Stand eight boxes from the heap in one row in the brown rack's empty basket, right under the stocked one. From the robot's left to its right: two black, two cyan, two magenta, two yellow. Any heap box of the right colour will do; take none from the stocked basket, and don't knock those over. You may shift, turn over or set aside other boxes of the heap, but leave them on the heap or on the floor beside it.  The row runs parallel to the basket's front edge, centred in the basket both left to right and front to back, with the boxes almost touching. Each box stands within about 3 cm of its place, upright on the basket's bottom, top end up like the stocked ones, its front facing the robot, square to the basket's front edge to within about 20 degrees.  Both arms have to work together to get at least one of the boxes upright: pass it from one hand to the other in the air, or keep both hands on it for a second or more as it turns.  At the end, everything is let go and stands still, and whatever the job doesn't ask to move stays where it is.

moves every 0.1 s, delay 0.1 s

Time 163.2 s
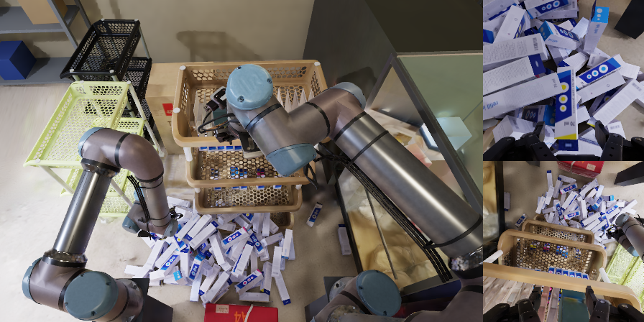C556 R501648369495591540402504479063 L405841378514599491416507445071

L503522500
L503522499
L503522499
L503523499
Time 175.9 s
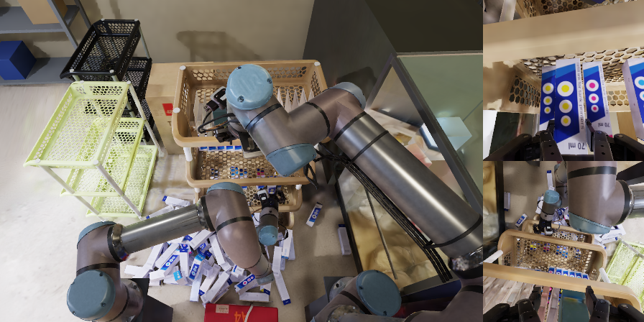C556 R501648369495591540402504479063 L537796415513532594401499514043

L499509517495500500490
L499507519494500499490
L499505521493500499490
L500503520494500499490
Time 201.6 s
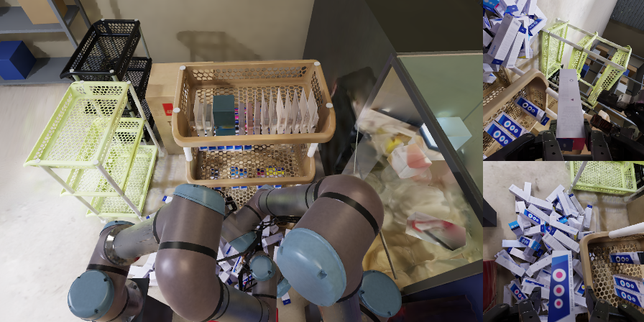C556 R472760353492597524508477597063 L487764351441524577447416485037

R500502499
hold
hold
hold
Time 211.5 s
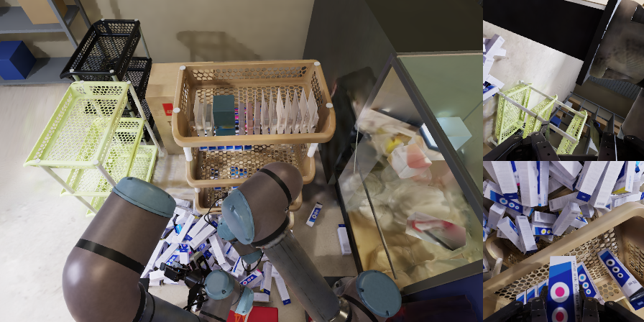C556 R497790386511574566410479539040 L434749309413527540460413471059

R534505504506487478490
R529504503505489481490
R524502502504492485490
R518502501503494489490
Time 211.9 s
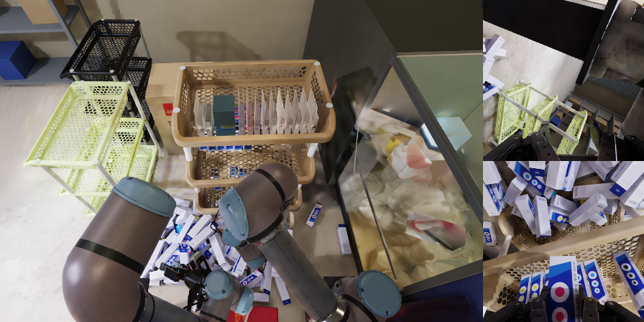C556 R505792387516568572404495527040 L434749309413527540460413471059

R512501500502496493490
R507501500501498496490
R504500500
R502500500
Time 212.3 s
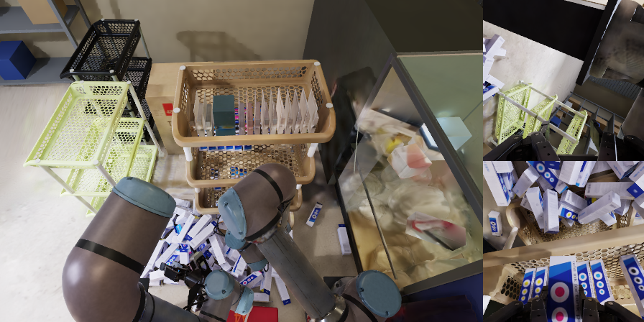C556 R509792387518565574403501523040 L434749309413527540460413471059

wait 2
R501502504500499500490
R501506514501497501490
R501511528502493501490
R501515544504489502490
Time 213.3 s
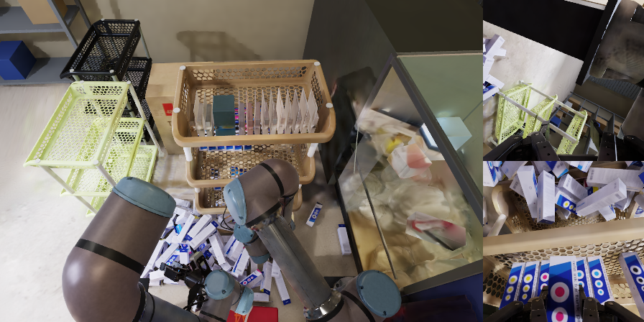C556 R510797400508562578401499511040 L434749309413527540460413471059

R513506541512487497490
R510503527509491498490
R506501516505495499490
R503500508503497499490
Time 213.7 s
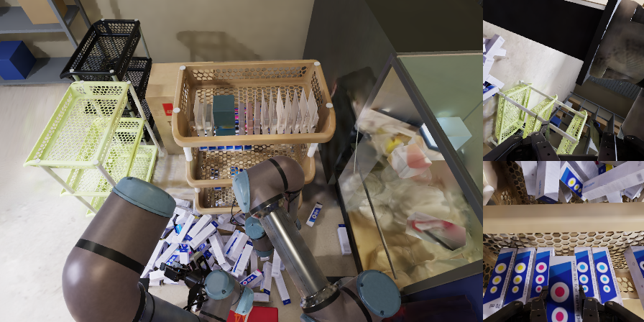C556 R514799410500554584400501499040 L434749309413527540460413471059

R501500504
R500500502
hold
hold
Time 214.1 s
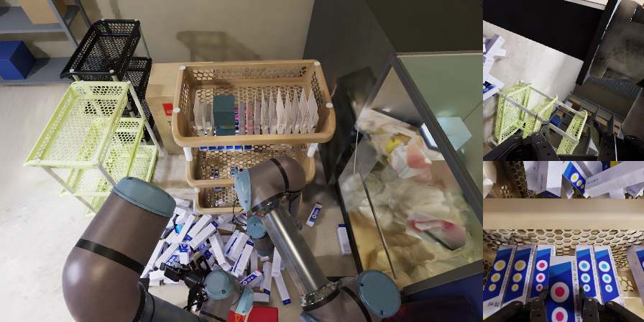C556 R514799412499552585400502498040 L434749309413527540460413471059

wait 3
R500505503498500500490
R499510506496500500490
R499516509494500500490
R498519511493500500490
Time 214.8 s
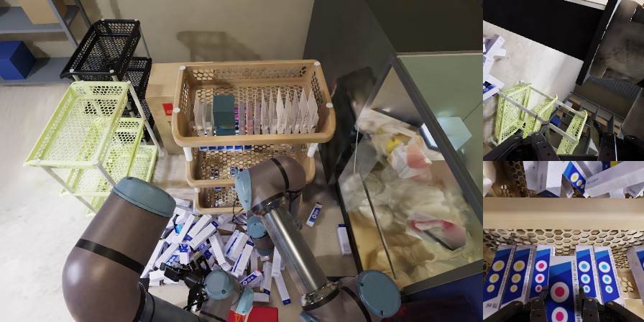C556 R514800413499553585400502497040 L434749309413527540460413471059

R498520512493500500490
R498521512492500500490
R498519510493500500490
R499520510493500500490
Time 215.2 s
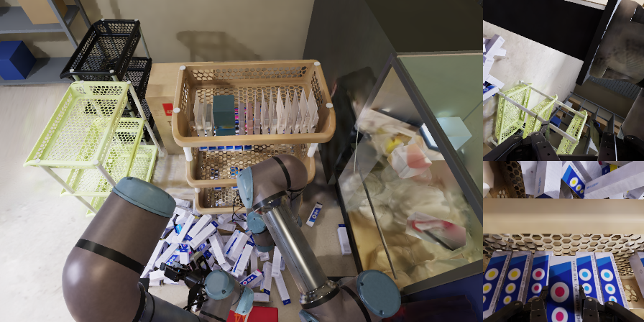C556 R514804415498558582400501497040 L434749309413527540460413471059

R499519511493500500490
R499520512493500500490
R499516510495500500490
R499514512496500500490
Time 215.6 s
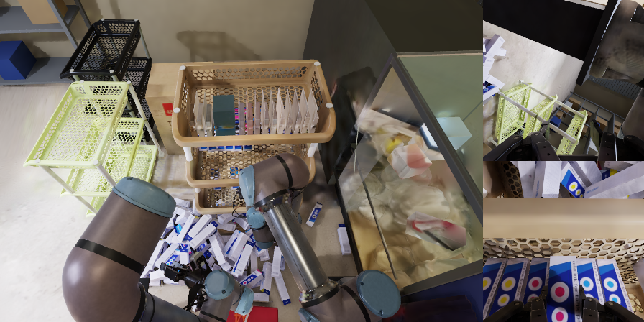C556 R513809418498562578400501497040 L434749309413527540460413471059

R499513514
R499512516
R499511515
R499509513
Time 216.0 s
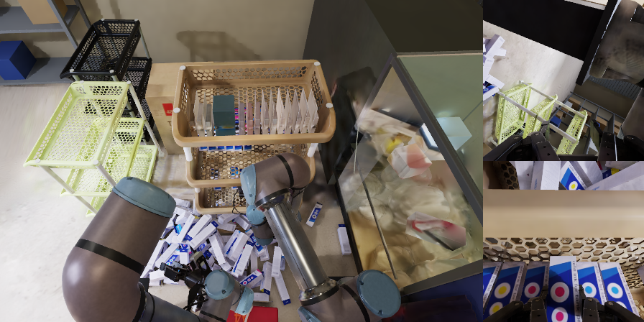C556 R513812421498564577400501497040 L434749309413527540460413471059

R500508509
R500508505
R500506503500501499514
R500505501500501499512
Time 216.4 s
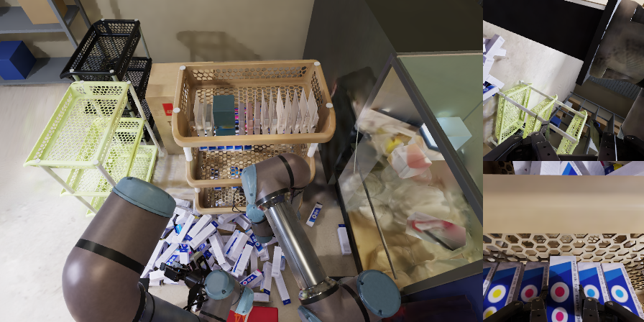C556 R513814424498564577400501497040 L434749309413527540460413471059

R500503500500500499512
R500502499500500500512
R500501499500500500512
hold
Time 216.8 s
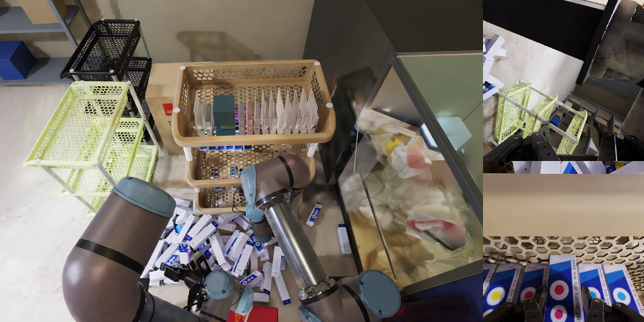C556 R513815424499564577400501497053 L434749309413527540460413471059

R500503494498500500500
R500505488496500500500
R501508482495500500500
R501509478494500499500
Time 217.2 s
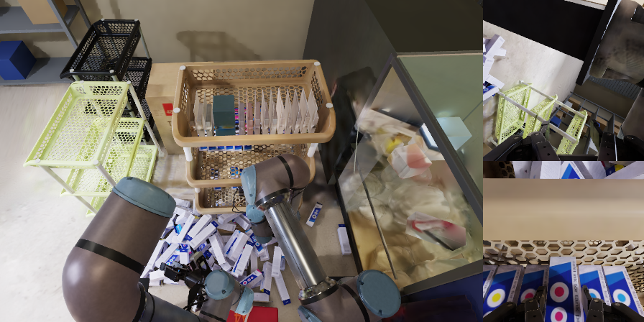C556 R513816423499565576400501497052 L434749309413527540460413471059

R500508477493501499500
R501508476493501499500
R501507478493501499500
R501507482495501500460
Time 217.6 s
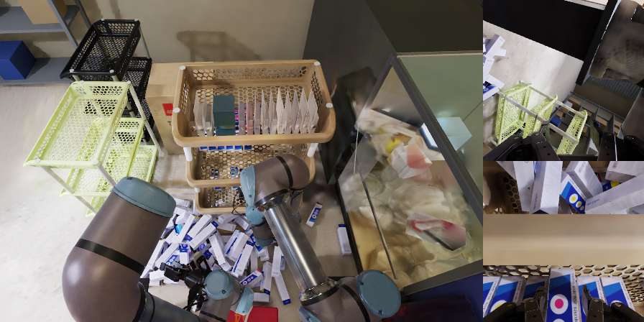C556 R513818418499569572400501498052 L434749309413527540460413471059

R500507486496500500460
R500507490498500500460
R499508494
R499507501500500500470
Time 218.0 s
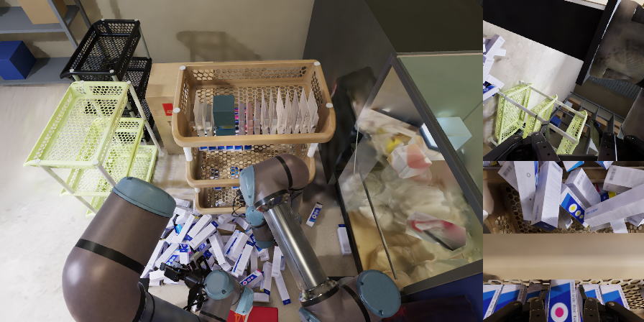C556 R513819415499571570400501498034 L434749309413527540460413471059

R499506507501500500486
R499504513
R499502516
R500502518502500500500
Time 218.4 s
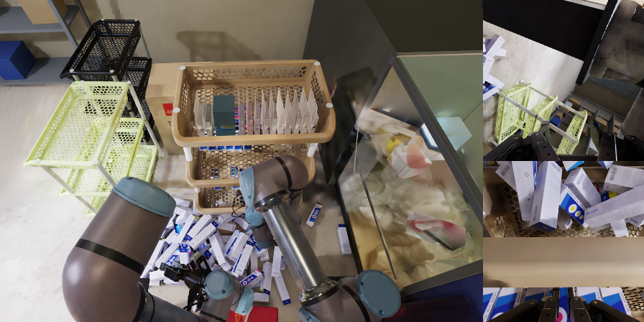C556 R513821416499571570400501498012 L434749309413527540460413471059

R499502519
R499502520503500500500
R499502520
R499501518
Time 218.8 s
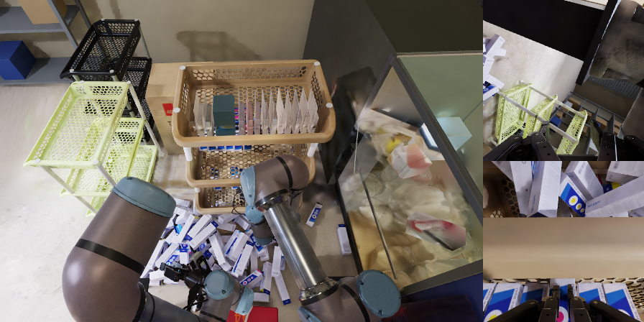C556 R513821421499570572400501498012 L434749309413527540460413471059

R500501516
R500499510502500500500
R500498504
R500494496502500500540
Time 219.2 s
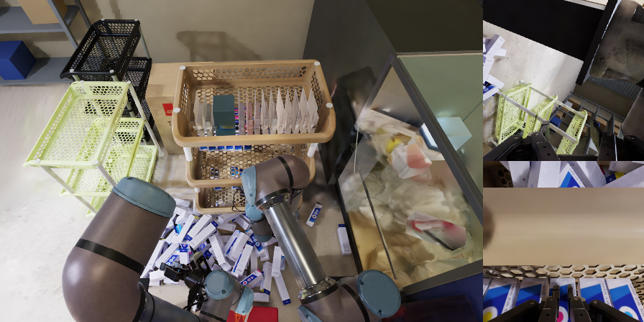C556 R513821424499568573400501498012 L434749309413527540460413471059

R501490491503500500540
R501489488503500500540
R500485487504500500540
R500481489505500500540
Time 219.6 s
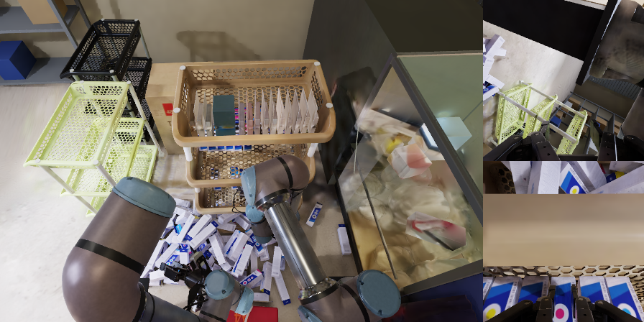C556 R513820423499567574400501498030 L434749309413527540460413471059

R500478490506500500526
R500476490506500500513
R500475491506500500512
R499478492505500500506
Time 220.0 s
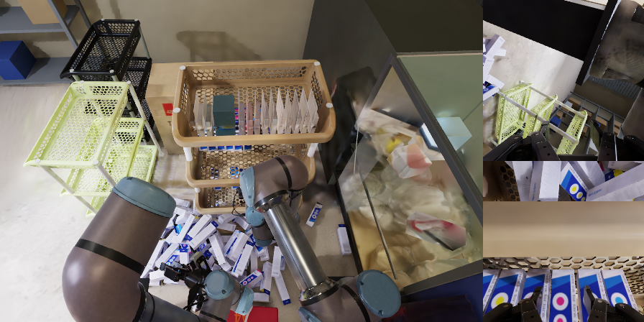C556 R513815421499563577400501498061 L434749309413527540460413471059

R499483494504500500500
R499489496
R499493497
R500496498
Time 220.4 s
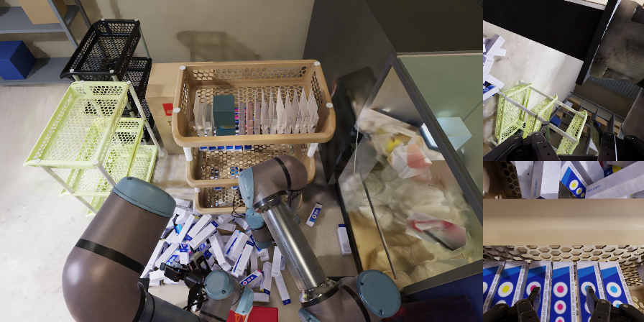C556 R513811419499561579400501498065 L434749309413527540460413471059

R500498499
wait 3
R500499495501500500500
R501498482505501499500
R504496464510502499500
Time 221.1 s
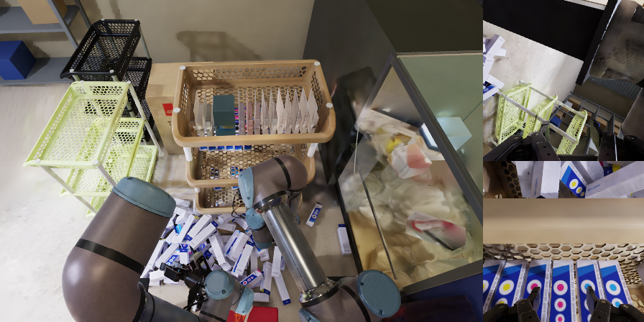C556 R513810419499560580400501498065 L434749309413527540460413471059

R509495443515504499500
R515491425519506500500
R523487413521507501500
R529484410521508502500
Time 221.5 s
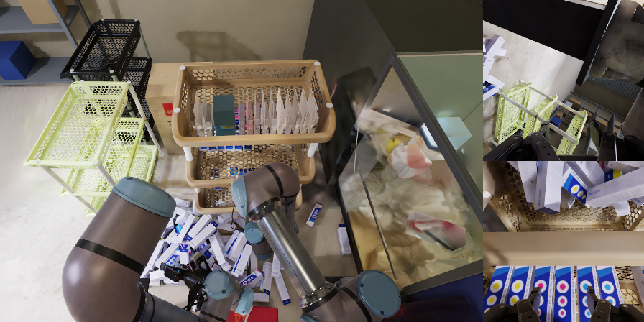C556 R514809407502551586400503501065 L434749309413527540460413471059

R532483416519507503500
R529485433515506503500
R521490455510504502500
R514494473506502501500
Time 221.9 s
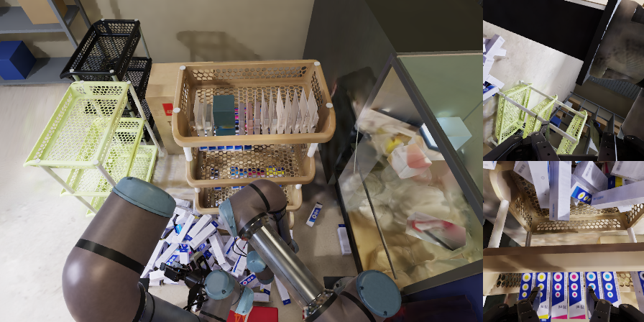C556 R520805388507536593400501507065 L434749309413527540460413471059

R508497486503501500500
R504499493
R502500496
R501500498
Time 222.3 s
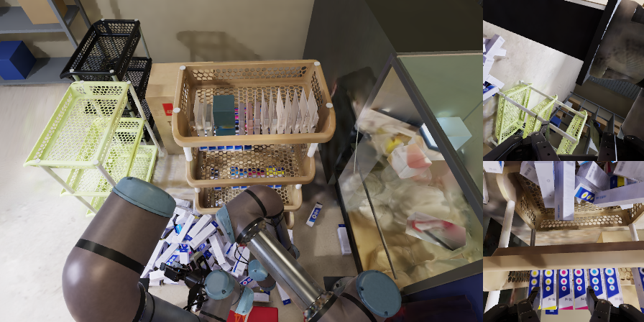C556 R523804383508532594400500509065 L434749309413527540460413471059

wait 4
R506508501500500501500
R522525505502500502500
R544546506505500503500
R566563502508500504500
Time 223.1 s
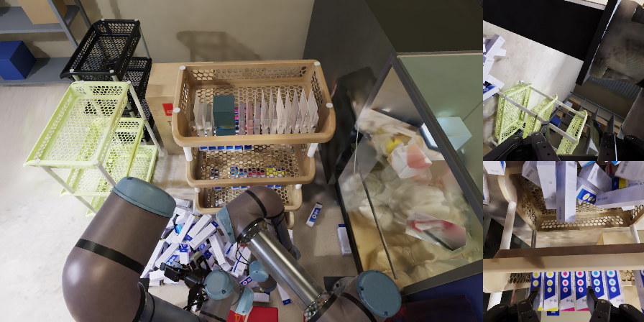C556 R525806383508532594400500509065 L434749309413527540460413471059

R580570491511500503500
R582565478513499501500
R569550473512499500500
R548532477509500500500
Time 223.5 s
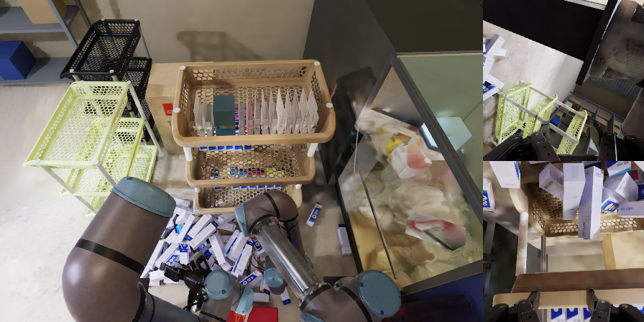C556 R542822381507525597400496508065 L434749309413527540460413471059

R528518483506500500500
R514509491503500500500
R507504496
R503502499
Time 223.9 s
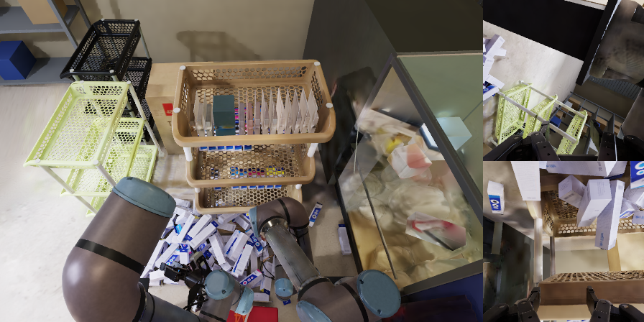C556 R551828376507519598400496508065 L434749309413527540460413471059

hold
hold
hold
hold
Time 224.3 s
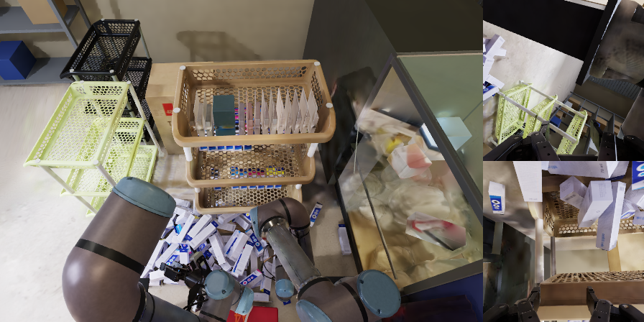C556 R551828376507519598400496508065 L434749309413527540460413471059

R503504505499501500500
R512515515497503499500
R526533531493507498500
R545552548489511498500
R566571562485515499500
R586586570482518501500
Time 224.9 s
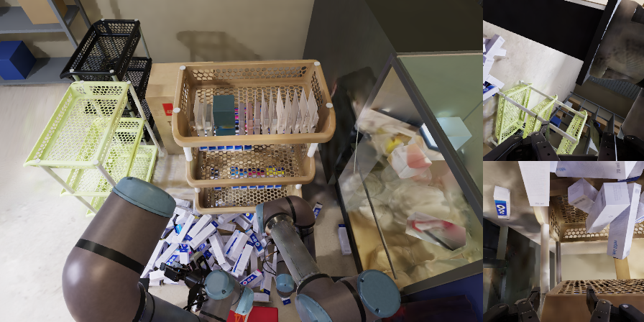C556 R557835382512523596401498513065 L434749309413527540460413471059

R573570555485515501500
R586575553484516503500
R596578548484517505500
R579562536487514505500
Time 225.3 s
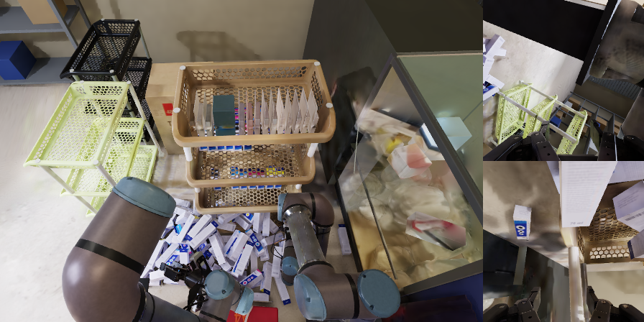C556 R576853397524536590404499526065 L434749309413527540460413471059

R587564532487515506500
R588562525487515507500
R585558520488514508500
R571547514491511507500
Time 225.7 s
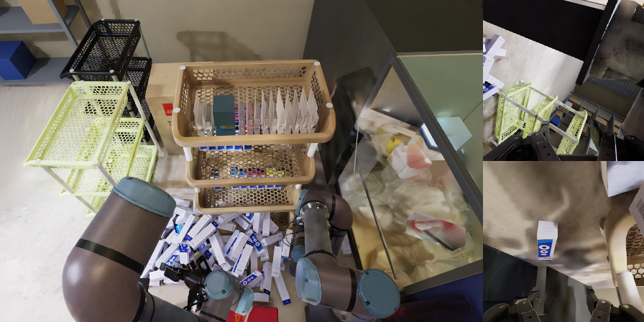C556 R597869404533547582408498538065 L434749309413527540460413471059

R549532508494508505500
R530519504497505503500
R516510502498502502500
R507505501
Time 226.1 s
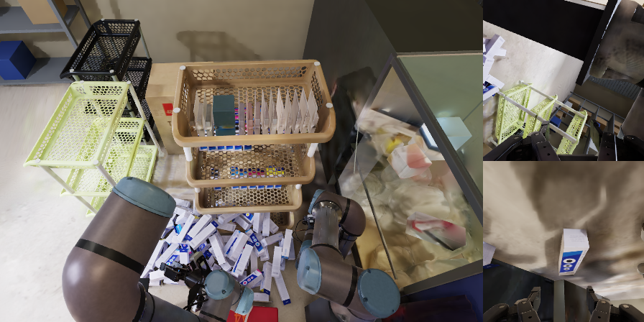C556 R611878407537553576411496546065 L434749309413527540460413471059

R503503500
R501502500
hold
hold
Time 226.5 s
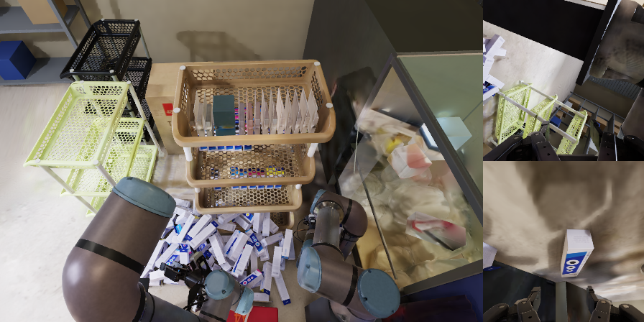C556 R612879407537554576411496546065 L434749309413527540460413471059

hold
R499505503498501500500
R497510506497502500500
R496515508496503500500
R495517511495503501500
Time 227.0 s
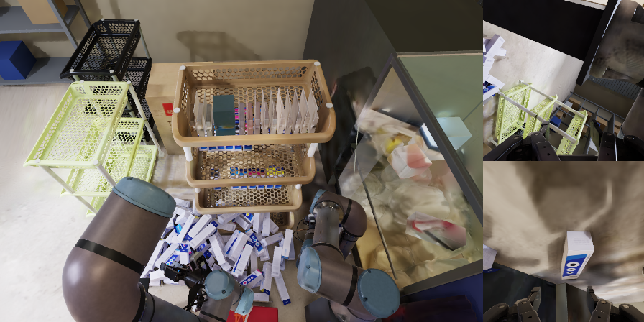C556 R612880407537555575412496546065 L434749309413527540460413471059

R494519512494503501500
R494519513494503501500
R494519514494503501500
R495517513495503501500
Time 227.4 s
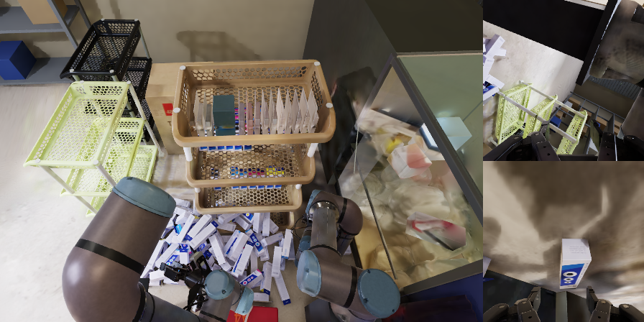C556 R611885410538559571413498549065 L434749309413527540460413471059

R496517513495503501500
R497517513495503501500
R497518514495503501500
R498515512496502501500
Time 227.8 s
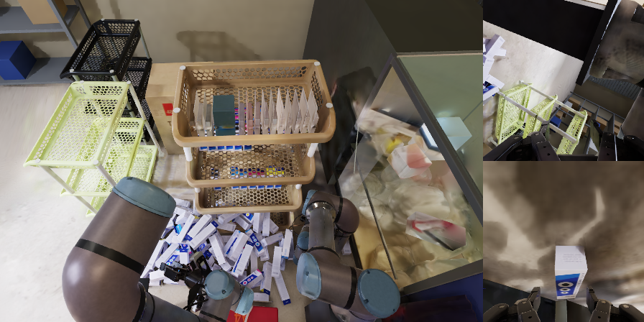C556 R610889412539563567414499551065 L434749309413527540460413471059

R500514513497502500500
R503514514
R505514515
R505512511
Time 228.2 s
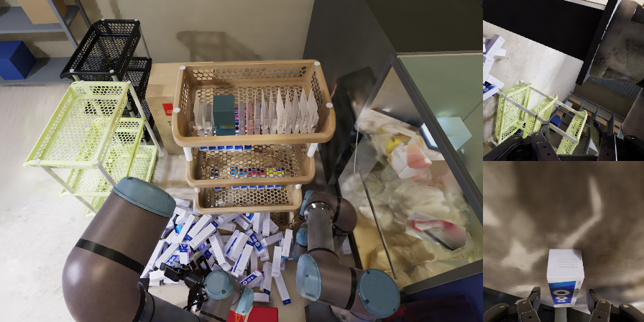C556 R610893416540565565415500553065 L434749309413527540460413471059

R505510511
R505510510
R505508508500500500460
R503506506500500500460
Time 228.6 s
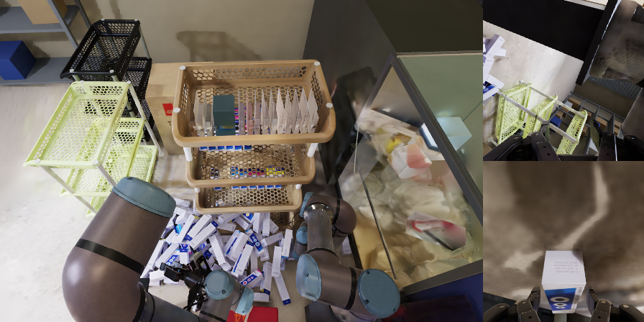C556 R611896418540565564415501553065 L434749309413527540460413471059

R502504504500500500460
R501502502
R501501501500500500460
R500500500500500500460
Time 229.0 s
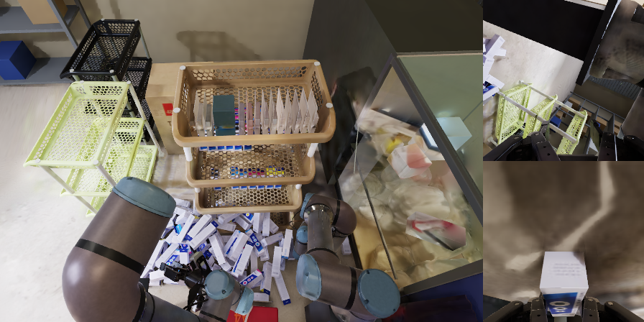C556 R612897419540565564415501553040 L434749309413527540460413471059

R500500500500500500460
R500500500500500500460
R500494499
R500488499
R500486499500499500490
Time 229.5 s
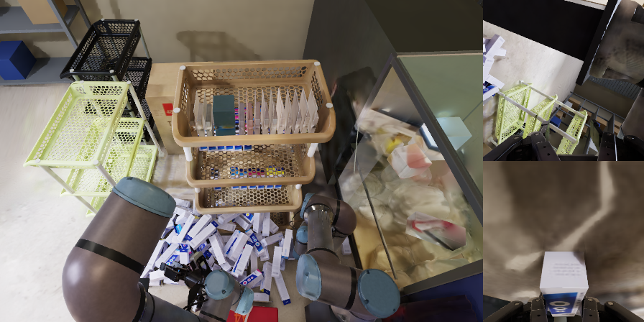C556 R612897419540565564415501553040 L434749309413527540460413471059

R501481497501498500490
R502480495501496500490
R502482494501496500490
R503482492501495500490
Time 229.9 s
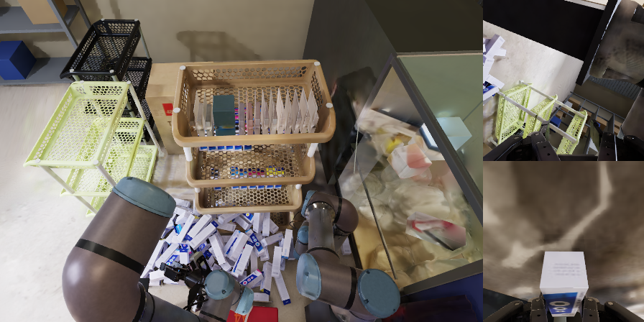C556 R612894418539565565414500551040 L434749309413527540460413471059

R503483489501494500490
R504482487501493500490
R504482485501493500490
R503485489501494500490
